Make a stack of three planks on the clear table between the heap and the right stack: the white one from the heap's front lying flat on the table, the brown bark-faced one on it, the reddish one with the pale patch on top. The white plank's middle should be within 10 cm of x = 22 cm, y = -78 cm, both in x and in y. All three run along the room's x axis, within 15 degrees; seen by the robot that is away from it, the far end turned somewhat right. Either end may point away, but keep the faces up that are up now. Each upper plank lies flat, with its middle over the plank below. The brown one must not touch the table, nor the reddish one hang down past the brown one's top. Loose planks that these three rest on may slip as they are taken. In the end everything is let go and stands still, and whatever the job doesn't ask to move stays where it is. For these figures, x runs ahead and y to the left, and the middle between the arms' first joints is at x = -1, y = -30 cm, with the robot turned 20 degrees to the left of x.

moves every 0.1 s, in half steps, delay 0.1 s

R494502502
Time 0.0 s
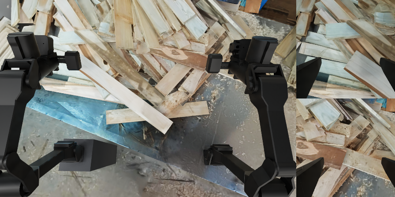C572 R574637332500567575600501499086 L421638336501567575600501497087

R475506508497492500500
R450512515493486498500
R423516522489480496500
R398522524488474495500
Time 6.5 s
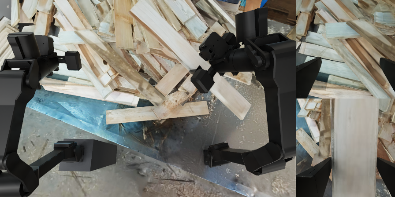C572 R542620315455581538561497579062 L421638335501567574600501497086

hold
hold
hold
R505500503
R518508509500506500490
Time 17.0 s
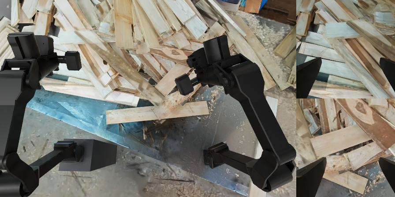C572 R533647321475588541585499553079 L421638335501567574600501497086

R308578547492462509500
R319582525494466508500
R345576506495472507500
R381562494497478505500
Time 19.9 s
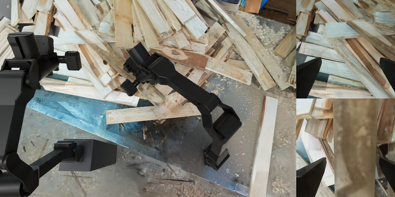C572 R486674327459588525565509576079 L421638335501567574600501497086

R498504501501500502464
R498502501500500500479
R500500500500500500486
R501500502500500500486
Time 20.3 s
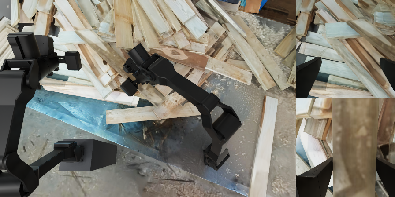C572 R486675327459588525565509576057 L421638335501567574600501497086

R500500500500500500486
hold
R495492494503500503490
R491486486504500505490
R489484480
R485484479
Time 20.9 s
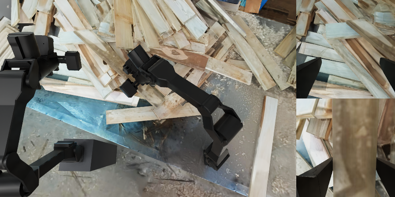C572 R485673325457587526565509576057 L421638335501567574600501497086

R492478475503500503490
R503472472
R516460466
R523450462504500502490
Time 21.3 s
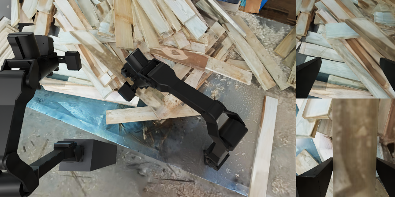C572 R485668319456586527564509576057 L421638335501567574600501497086

R540438457503502503490
R552430457504502505490
R570428468504500505490
R582430479505500503490
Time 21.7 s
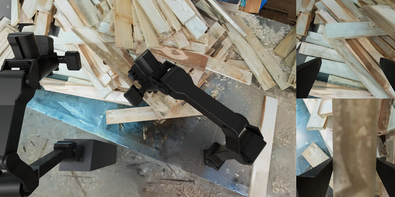C572 R495654312455584530565509575057 L421638335501567574600501497086

R588434487504500505490
R590436493505502506490
R589434494505502506490
R589434494507500505490
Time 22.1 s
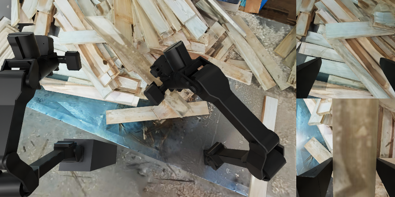C572 R513641310452582532566509575057 L421638335501567574600501497086

R580440493505500506490
R573446494504500505490
R559456496505500503490
R547464495
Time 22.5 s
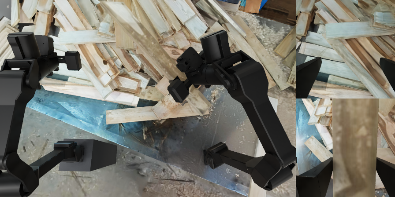C572 R528630310450579534566510574057 L421638335501567574600501497086

R526478497
R509490498
hold
hold
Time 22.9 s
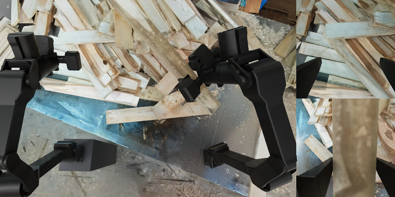C572 R531628309449578535565509575057 L421638335501567574600501497086

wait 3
R501500502
R511504507500502500490
R524510514500506497490
R538516523501510494490
R550520529502512493490
R564526530501514492490
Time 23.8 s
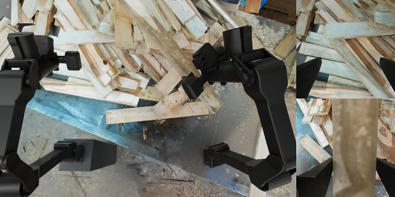C572 R538630313453579538570508571057 L421638335501567574600501497086

R577532530500516490490
R588534528500520490490
R600540527498522488490
R610542520498524488490
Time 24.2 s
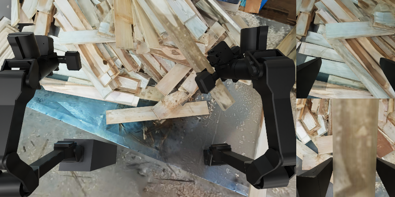C572 R555637319464582544579503561057 L421638335501567574600501497086

R618546511497524487490
R628550501495526488490
R633550489493526488490
R635554475491526489490
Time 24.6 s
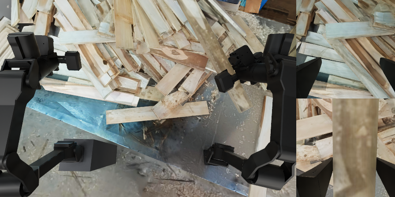C572 R581646319478586546589498546057 L421638335501567574600501497086

R636554460491528489490
R633558445491528489490
R626556430491528492490
R617558416489528493490
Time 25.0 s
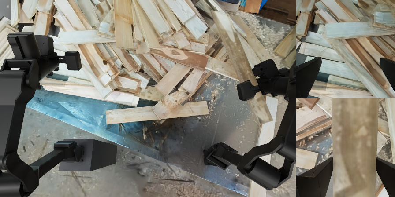C572 R607657309493590544596494528057 L421638335501567574600501497086

R607556404488528495490
R595556395489528496490
R580556387490528498490
R565554384490528500490
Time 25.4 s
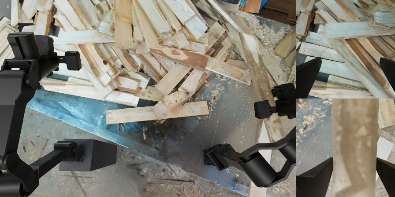C572 R627669288503593538599493509057 L421638335501567574600501497086

R551552383490526500490
R535552383490524500490
R522548386491524502490
R511544390494522502490
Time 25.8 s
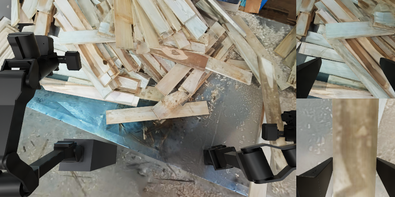C572 R634678265509595531599494492057 L421638335501567574600501497086

R498544398495520504490
R490540407495520504490
R485536416497518505490
R480532426497518505490
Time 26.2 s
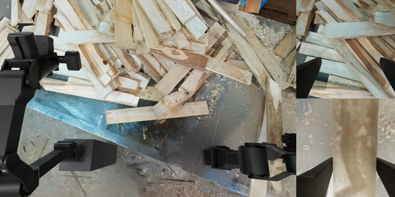C572 R633686246510596527597496478057 L421638335501567574600501497086

R478528435498516504490
R477526447498512504490
R478522458500510503490
R480516470500508503490
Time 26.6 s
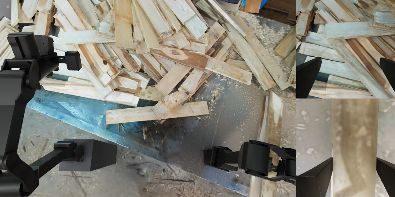C572 R629691234511596525595498469057 L421638335501567574600501497086

R485512479500506503490
R493508488
R496504495
hold
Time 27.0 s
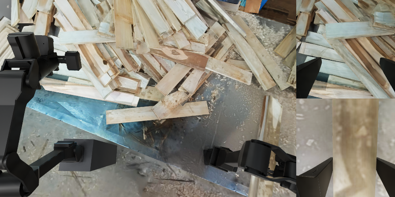C572 R627692232511596525594498466057 L421638335501567574600501497086

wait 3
R500504500
R500508500
R498508501
R498508501
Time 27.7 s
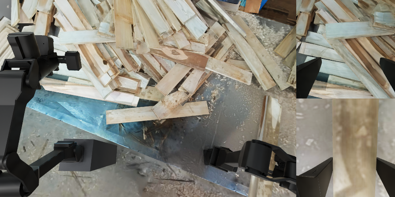C572 R627694232510596525594499466057 L421638335501567574600501497086

R498510501
R500510500
R500510500
R500508500
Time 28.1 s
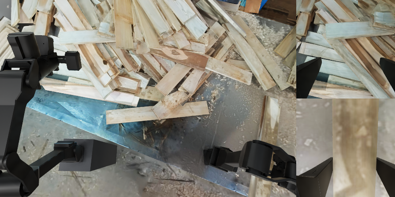C572 R627695232510596525594499466057 L421638335501567574600501497086

R500508500499502498490
R500508500
R500510500
R502508499
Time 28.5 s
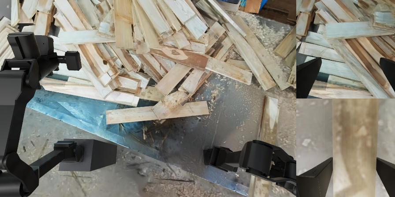C572 R627697232511596525594498466057 L421638335501567574600501497086

R500508500
R500508500
R500510500
R500510500
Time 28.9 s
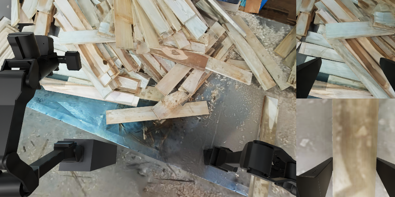C572 R627699232512596525594497466057 L421638335501567574600501497086

R500510500
R500500500
R500500500
hold
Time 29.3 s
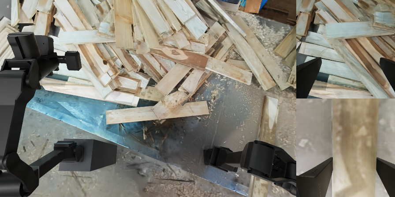C572 R627699232511596525594498466057 L421638335501567574600501497086

hold
R500502500500500500519
R502500499499500498519
R500490500500500500516
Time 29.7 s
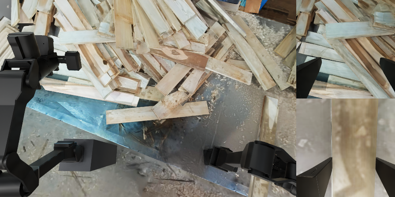C572 R629698231514596524594495466077 L421638335501567574600501497086

R496480501
R495460507500498500500
R497444513499496498500
R491436539499488498508
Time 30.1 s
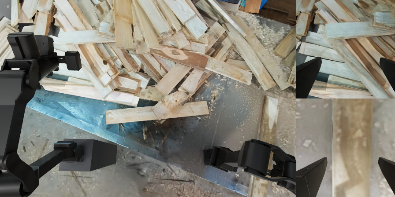C572 R628692233513596525594496467077 L421638335501567574600501497086

R481436562499480496508
R475434583499474493506
R474430588499472493500
R471430591499472493500
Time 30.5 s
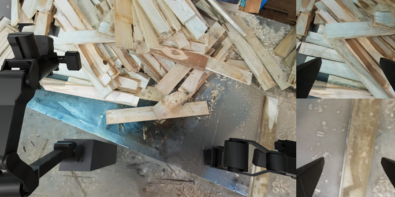C572 R623678248512596526598493483085 L421638335501567574600501497086

R469430591498472494500
R466430590498472494500
R462430589499472493500
R458432587499472493500
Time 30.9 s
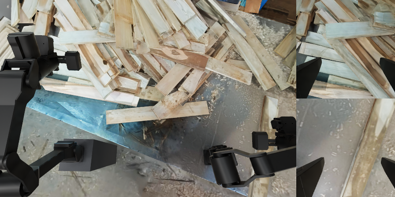C572 R617664266510596527599488503085 L421638335501567574600501497086

R452434586499472493500
R452436584499474493500
R454438579498476494500
R461448569498480494500
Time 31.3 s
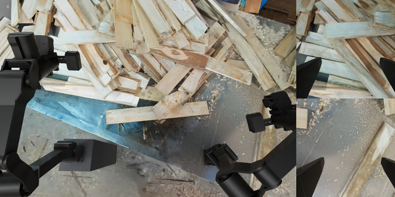C572 R607651283510595528596483522085 L421638335501567574600501497086

R466456559499482496500
R483476532500490497500
R495492509
hold
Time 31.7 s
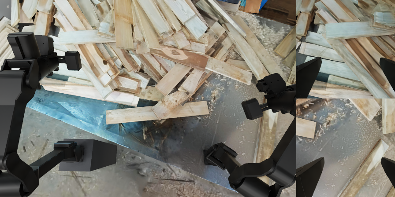C572 R603646291510595529594482529085 L421638335501567574600501497086

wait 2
R499502514500492500500
R491508552501474502500
R475516601503450503500
R448530641504430505500
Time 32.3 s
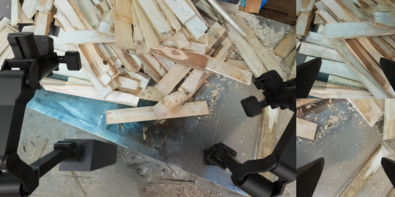C572 R601647300504595530588482545085 L421638335501567574600501497086

R419544663505418503500
R390556666507412505500
R368564651508414506500
R362566622508424506500
